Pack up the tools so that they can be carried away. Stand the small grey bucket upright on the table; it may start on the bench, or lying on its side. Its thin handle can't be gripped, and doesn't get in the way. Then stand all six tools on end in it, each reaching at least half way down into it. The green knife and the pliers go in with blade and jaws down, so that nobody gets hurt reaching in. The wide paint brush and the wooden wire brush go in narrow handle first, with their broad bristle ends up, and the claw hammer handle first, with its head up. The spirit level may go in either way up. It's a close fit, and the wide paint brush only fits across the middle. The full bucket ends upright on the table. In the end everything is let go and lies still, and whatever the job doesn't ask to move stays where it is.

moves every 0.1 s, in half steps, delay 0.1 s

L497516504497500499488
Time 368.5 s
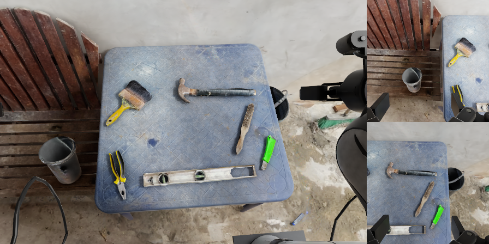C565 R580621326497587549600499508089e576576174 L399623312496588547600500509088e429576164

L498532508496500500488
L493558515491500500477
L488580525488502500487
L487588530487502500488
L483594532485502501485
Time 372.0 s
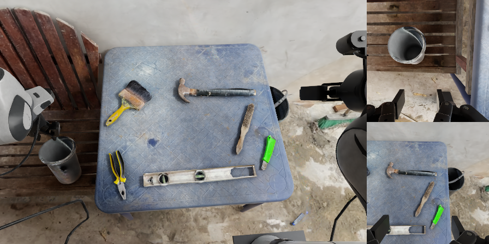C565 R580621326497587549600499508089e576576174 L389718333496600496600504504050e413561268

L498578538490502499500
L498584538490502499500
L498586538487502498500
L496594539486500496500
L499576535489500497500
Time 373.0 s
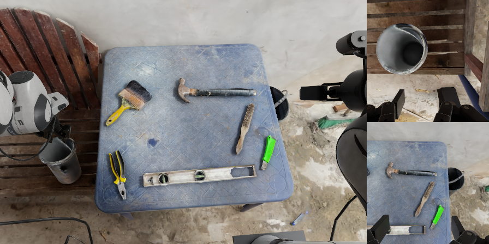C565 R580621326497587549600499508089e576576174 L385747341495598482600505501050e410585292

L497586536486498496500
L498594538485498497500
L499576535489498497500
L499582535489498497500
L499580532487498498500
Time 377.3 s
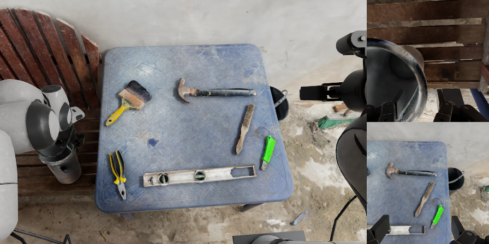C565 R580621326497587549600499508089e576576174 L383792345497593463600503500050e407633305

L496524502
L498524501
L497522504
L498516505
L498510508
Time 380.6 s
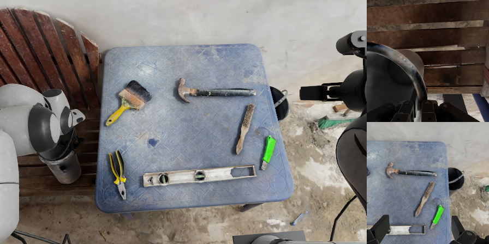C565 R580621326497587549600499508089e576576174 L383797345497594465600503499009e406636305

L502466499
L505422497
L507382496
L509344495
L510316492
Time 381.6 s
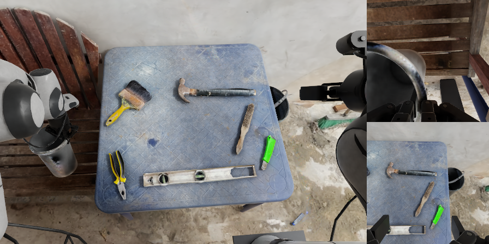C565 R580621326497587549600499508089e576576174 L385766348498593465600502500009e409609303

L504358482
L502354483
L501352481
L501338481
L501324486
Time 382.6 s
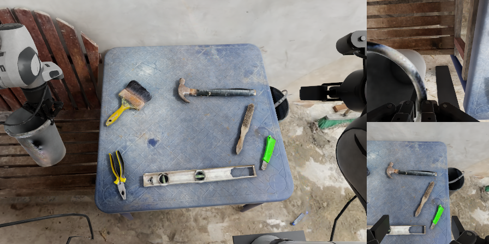C565 R580621326497587549600499508089e576576174 L389715347500593464600501500009e413573283

L526356490505510504492
L550366491509514504492
L572406490511520503492
L586442487511524503492
L588468486511524503492
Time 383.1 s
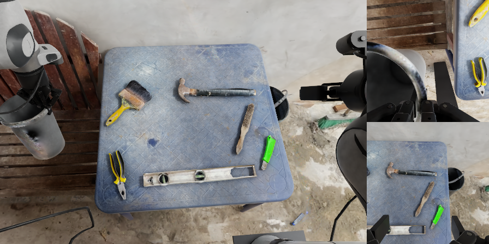C565 R580621326497587549600499508089e576576174 L398693347499594466600499494009e417563272

L560482490509518504492
L557488496511518503492
L558488502514518504492
L569488506515522503492
L557486508515518503492
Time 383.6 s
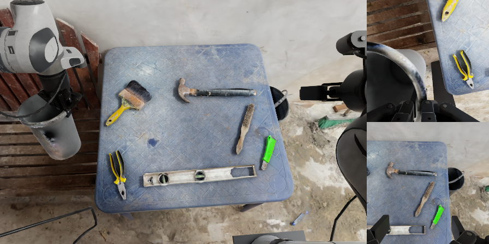C565 R580621326497587549600499508089e576576174 L414692344497595468598497482009e421559267

L561486508515520503492
L566486507517520502492
L573486508517522502492
L559486509517518502492
L562486509517518502492
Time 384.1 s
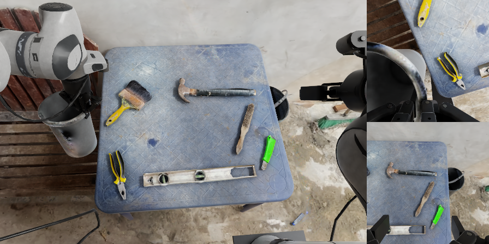C565 R580621326497587549600499508089e576576174 L429692343495596472595497470009e425558264

L565486510517518502492
L574486510519520501492
L560486510517518502492
L565486510517518502492
L568486513516518500492
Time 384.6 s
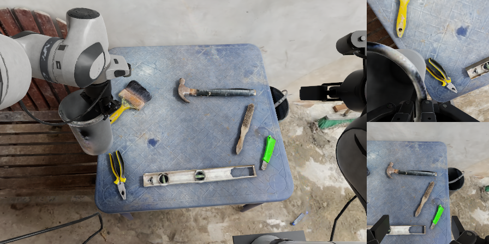C565 R580621326497587549600499508089e576576174 L444692342493597476591496459009e428557262

L578486514518520499492
L563486516516516500492
L568488515518518499492
L570488516518518499492
L580490518518520499492
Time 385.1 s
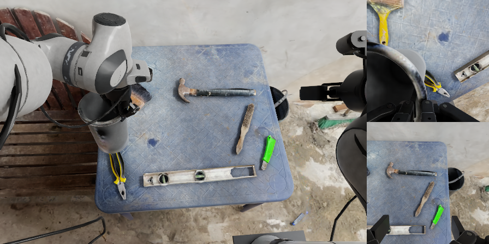C565 R580621326497587549600499508089e576576174 L458692341493598480586496449009e431557261

L564490517516516500492
L570492519518516499492
L576494522518518499492
L587494525519520497492
L573496526515516499492
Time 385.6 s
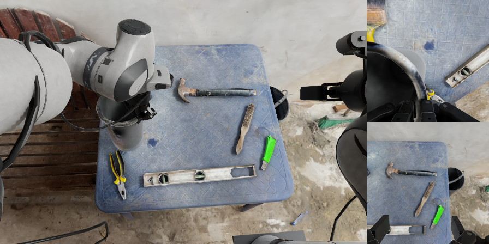C565 R580621326497587549600499508089e576576174 L472691340492599486579498439009e434557261

L579496528515516499492
L584498532517518498492
L595498532518520495492
L581498531516516496492
L585498531516516496492
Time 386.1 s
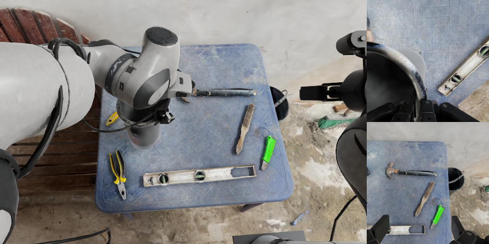C565 R580621326497587549600499508089e576576174 L486692339492599491571499430009e438558261

L589498533516518496492
L601498534516520496492
L586498533515516494492
L590500531515516494492
L586500533515516494492
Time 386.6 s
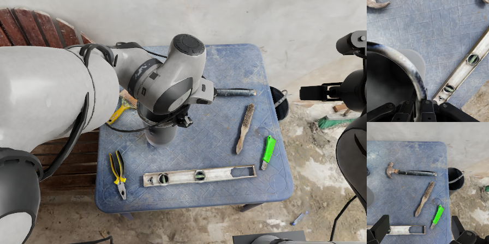C565 R580621326497587549600499508089e576576174 L501692338493600495563501422009e442561263

L584500534515516494492
L582498533515514494492
L567496532513510495492
L557496533513508495492
L550496532511506494492
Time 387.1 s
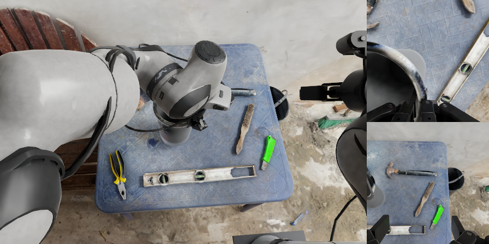C565 R580621326497587549600499508089e576576174 L512694338494600499555502417009e446563266

L545496532511506494492
L542496532511504494492
L540496531511506496492
L539496529511506496492
L540494528511504494492
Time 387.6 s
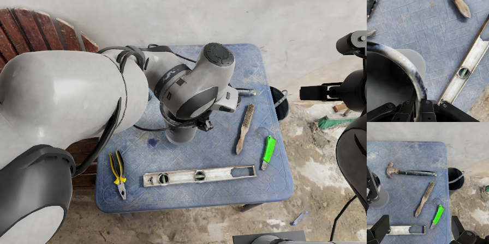C565 R580621326497587549600499508089e576576174 L517695339494600500552503415009e448565267

L538494527511504494492
L531492528511502494492
L527492529511502494492
L523490529511500494492
L521490530511500494492
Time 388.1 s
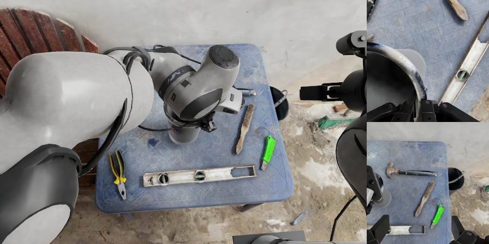C565 R580621326497587549600499508089e576576174 L520695338494600500551503414009e450566268

L520490528511500494492
L520490528511500494492
L517490523509500495492
L510494515
L505498509
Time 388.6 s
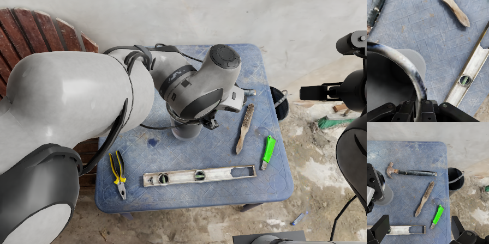C565 R580621326497587549600499508089e576576174 L522694341496600504550506414009e450566268

hold
hold
hold
hold
hold
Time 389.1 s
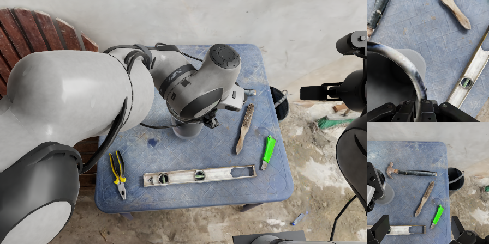C565 R580621326497587549600499508089e576576174 L522694342497600505551506414009e450567269

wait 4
L499504498
L499508498
L499522498
L499534498
L499532498
L497534499
L496530500
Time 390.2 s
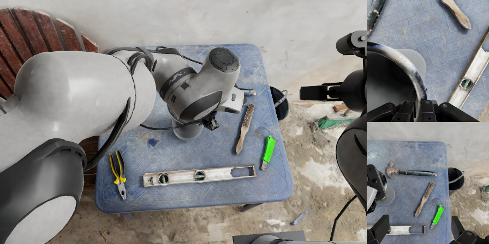C565 R580621326497587549600499508089e576576174 L523698342497600505550506414009e450568270

L496526502
L495524503
L495518503
L495518503
L495518503
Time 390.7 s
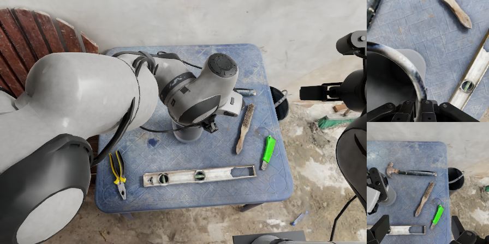C565 R580621326497587549600499508089e576576174 L523702342497600504550505414009e451570272

L495520503
L495516503
L495512503
L495506503
L495504503
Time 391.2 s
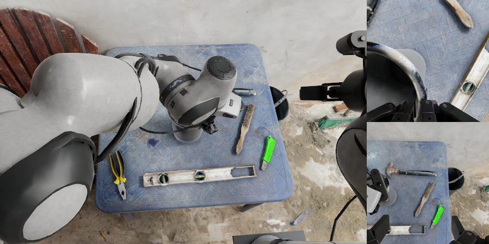C565 R580621326497587549600499508089e576576174 L523704342498600504550505414009e452571273

L495504503
L496504500
L497504499
hold
hold
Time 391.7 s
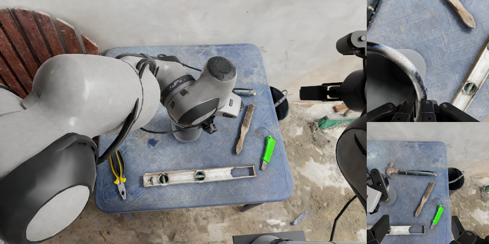C565 R580621326497587549600499508089e576576174 L522704342497600505551506414009e452571273

hold
hold
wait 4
R504514503496502500493 L497502499498500501532
R506530506491502500493 L497500499498500501532
R510558510481506503486 L497500499498500501531
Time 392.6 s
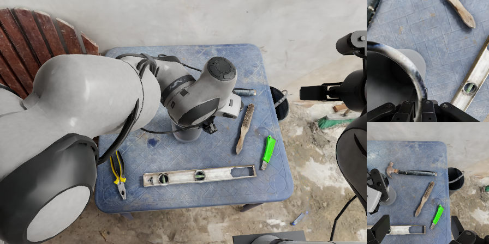C565 R580621326497587548600499508085e576575175 L522705342497600505551506414015e452571273

R518582515475508504493 L500500496498500501521
R521588518473510505494 L505500493498502501512
R523594522472512506493 L505494493
R525596525471514505492 L505486493
R526596527469514506494 L505478493
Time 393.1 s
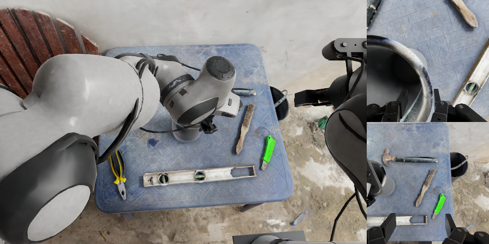C565 R582635327496593536600502505070e576567184 L522705343497600506551507414041e452571273

R521568525477512504500 L503478494
R523566529477512504500 L503458494
R523568529475512504500 L502440492
R525580530473514505500 L502426492
R520564528478512505500 L500434491
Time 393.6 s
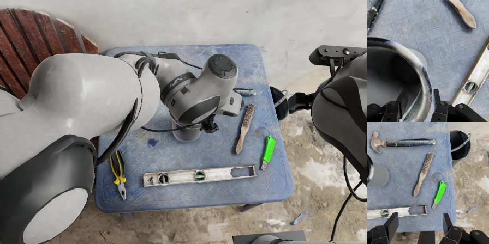C565 R585650329496598520600504499067e576557199 L522702343496600506551507414041e452570272

R521570530478512505500 L493436492495498496500
R519574531476512506500 L488438491493498495500
R519584531473514508500 L482436492491496491500
R515564528479512507500 L483448489492498493500
R516570530478512505500 L468456492490496490500
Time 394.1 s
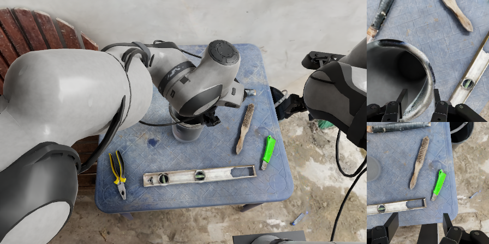C565 R588664331494600505600506493067e577550218 L521692344498600506552506415041e449566268

R516574533476512506500 L455466493485492485500
R516586533472512506500 L443470495483490482500
R514568529478510505500 L451476495485492485500
R514574529476510506500 L448478497486492483500
R512576530474510507500 L448480497484490479500
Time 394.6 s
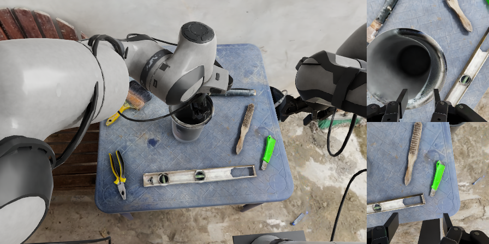C565 R591677334492599491599507486067e577548239 L513688347505600499557497418041e443563267

R514584529472510506500 L440480499482488476500
R511566524476508506500 L452482499487492480500
R511572524474506507500 L448482501487490480500
R511576524473508508500 L450480500485490476500
R513582525468508508500 L445480500481488474500
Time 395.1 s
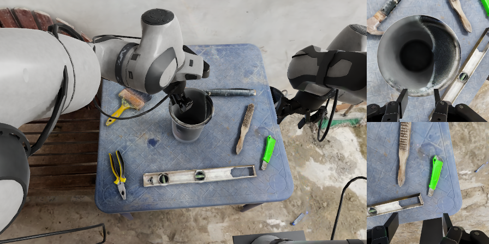C565 R594691337489597479598506479067e578552260 L503687350517598492562483423041e437562268

R511564524474506507500 L455480497485492481500
R513572525474506507500 L452480499487490480500
R513576525473508508500 L453478498485490476500
R516584525469510510500 L448476501483488473500
R514566522475508509500 L459478500486490478500
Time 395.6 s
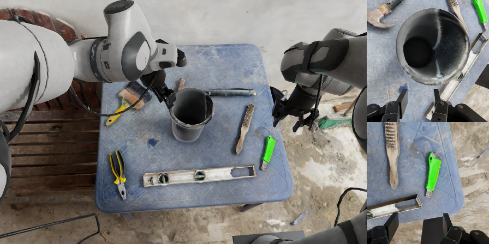C565 R596704339486592464597505474067e579561279 L492686353530594485565469430041e431561269

R513572525475508509500 L456478503486490478500
R512576526474510510500 L457476505485490476500
R510584526471510509500 L453476510483488473500
R506566524477508508500 L465478510488490477500
R507574526475510509500 L461480517487490475500
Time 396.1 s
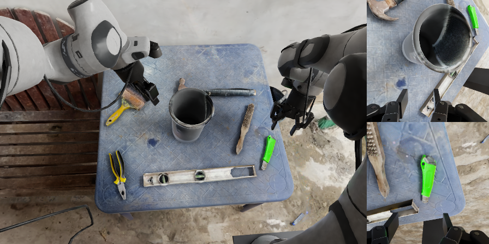C565 R600718342482586451595503469067e581574296 L481684355541589480566455439041e425562270

R505578527474512510500 L460482522485488472500
R507582530471514509500 L453482526481488469500
R508584532470514507500 L439484534479484466500
R507584530472514506500 L430484538478482464500
R504568528476512506500 L442484536482484467500
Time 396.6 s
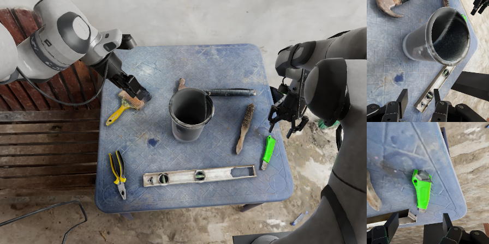C565 R602732344477576440594501465067e585592308 L469683357555580475564441451041e418564273

R497542524484510504500 L449484537484486467500
R493520520490508503500 L459484534486488471500
R489500517495508503500 L467482532487490473500
R487490514496508502500 L472482529489490476500
R488488511496508502500 L482482526493494479500
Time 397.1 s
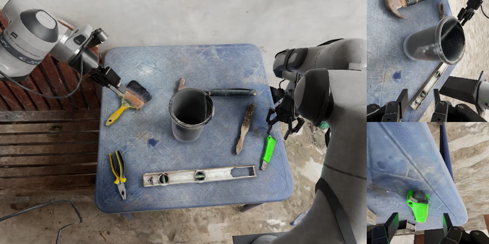C565 R604740346475572435593500464067e588606313 L457682361568569474559428463041e410569278

R488490507496508502500 L487484523495494482500
R490494503496506502500 L493484520496496484500
R494498501 L493484517496496484500
L492482518496496484500
L489482517496494484500
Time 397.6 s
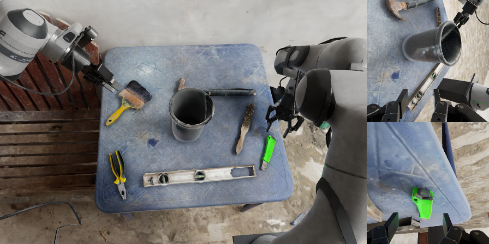C565 R602738347472571435592500461067e588606313 L453682363572564473556423468041e407572281

L487484518496494484500
L493484515497496486500
L499484514499498489500
L505484513500498491500
L508484511500498491500
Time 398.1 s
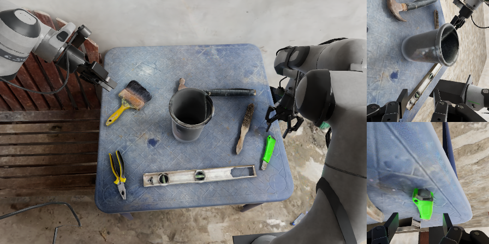C565 R602739347472570435592500461067e589607313 L450681364575561474554421471041e405573282

L508484510500498491500
L508486510500498491500
L505488509501500493500
L501494506
L499498503
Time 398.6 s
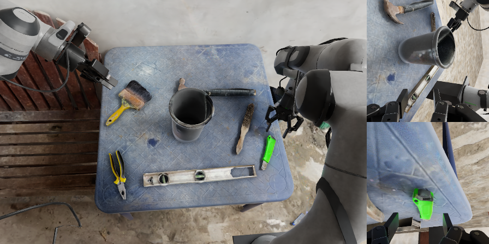C565 R602739347472570435592500461067e589607313 L451680365577558474551419471041e405574282

hold
hold
hold
hold
hold
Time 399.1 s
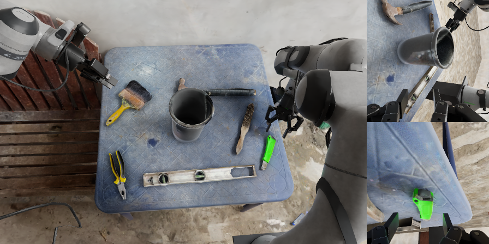C565 R602739347472570435592500461067e589607313 L451680366578557474550419471041e404574283

R500506496
R498512492
R498524488
R496532484
R495538482
R494536485
R494534489
R495532491
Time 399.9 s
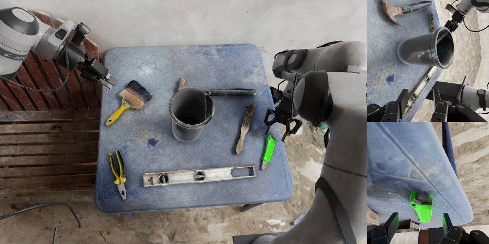C565 R602742345472569433592500461067e589609313 L451680366578557474550419471041e404574283

R496530493
R496530493
R496526493
R496524493
R495520496
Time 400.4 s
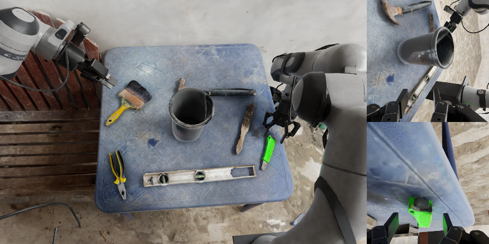C565 R601745343472569433592499461067e589610314 L451680366578557474550419471041e404574283

R496518497
R497516499
R497514499
R497514499506500499460
R497514499506500499460
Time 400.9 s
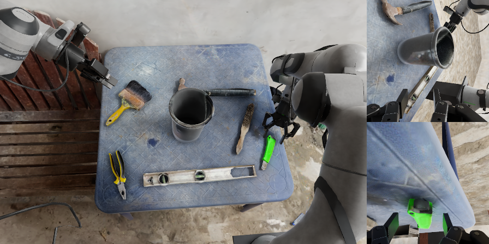C565 R601746343472569433592499461066e589610314 L451680366578557474550419471041e404574283

R498510496504500500460
R498504496503500501460
R499500498501498502460
R500496500501498502463
R501496502501498502465
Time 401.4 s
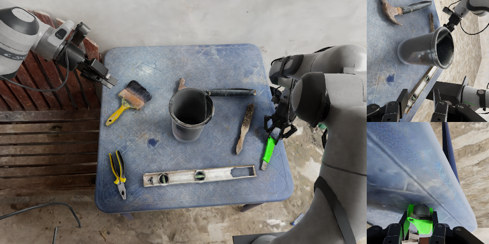C565 R601748343472570435592499461036e588610314 L451679366578557474550419471041e404574283

R500496500501498502465
R500496500501500502465
R500496500
R500496500
R500496500
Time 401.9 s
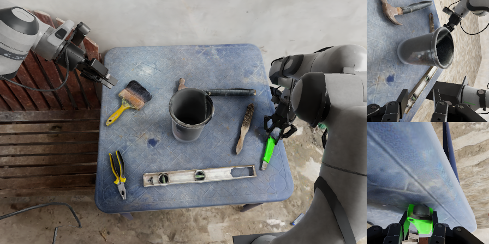C565 R601748343472570435592500461036e588610314 L451679366578557474550419471041e404574283

R500496500
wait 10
R498488501
R496476502502500499490
R482442505508504493490
R467414507513506486490
R442384511522512477490
R420366512528516469490
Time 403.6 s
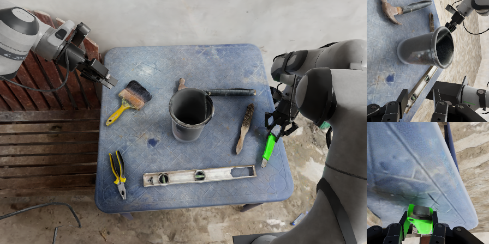C565 R599741345472574438591501459036e587602311 L451679366578557474550419471041e404574283

R405354509533518464490
R400350500533520461490
R404352495536522462490
R410356494536522462490
R416358496538522461490
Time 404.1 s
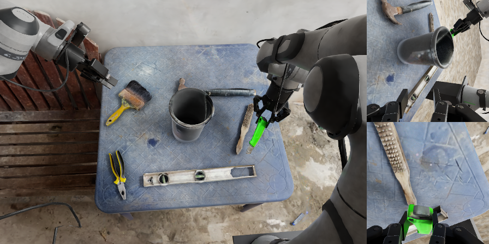C565 R581717351483589458586493449036e574574295 L451679366578557474550419471041e404574283

R422360499538522461490
R425360505538520461490
R425360509538520461490
R425358513538522461490
R425360518541522462490
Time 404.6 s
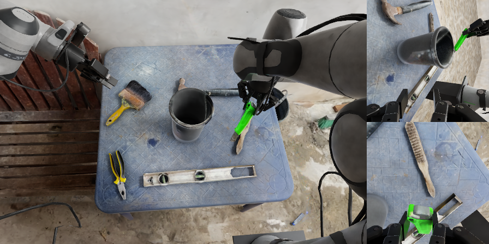C565 R564693352500598480577487437036e568556270 L451679366578557474550419471041e404574283

R423364522541522462490
R420370525542522464490
R420396525540522465490
R425418525537522464490
R448446522529518470490
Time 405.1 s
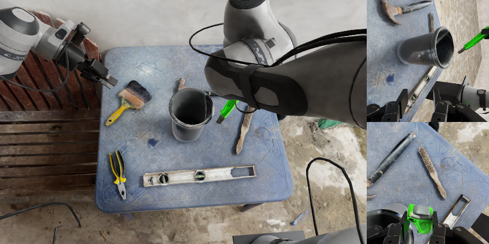C565 R547670355520598504566489425036e568550253 L451679366578557474550419471041e404574283

R446462527528518469490
R444466535530518468490
R452470538526516472490
R447472540524516473490
R451478543522516474490
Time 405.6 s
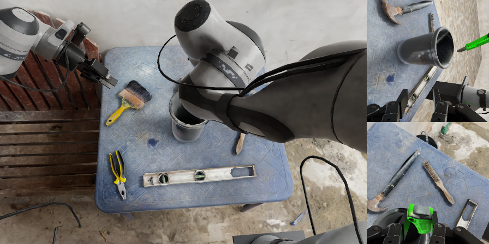C565 R536665355535592518557494418036e566549251 L451679366578557474550419471041e404574283

R455480547521514475490
R457484546519512476490
R467486543515510481490
R472486540514510483490
R475486538512508484490
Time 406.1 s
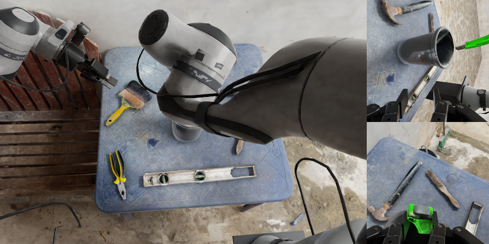C565 R529663357545586524552496414036e561551254 L451680366578557474550419471041e404574283

R475484538513508486490
R474484537513506486490
R472484536513506486490
R474486535512506484490
R479488532511506487490
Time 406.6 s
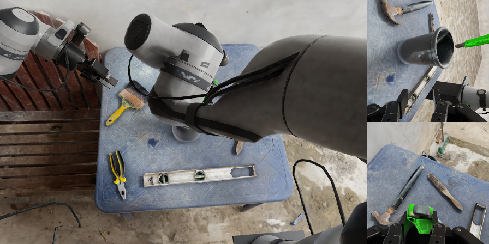C565 R526662359550583527549498413036e559552256 L451680366578557474550419471041e404574283

R483490532508504489490
R488490532507504492490
R491490530505504493490
R491490530505502493490
R493490529505502493490
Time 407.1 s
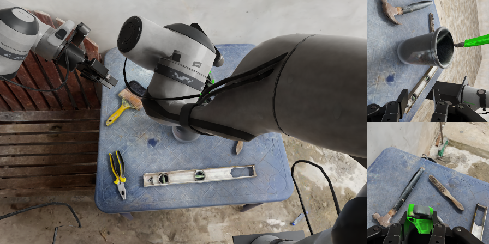C565 R525661359552581527548499412036e557552258 L451680366578557474550419471041e404574283

R491492525505502493490
R491494521
R492496514
R497496506
hold
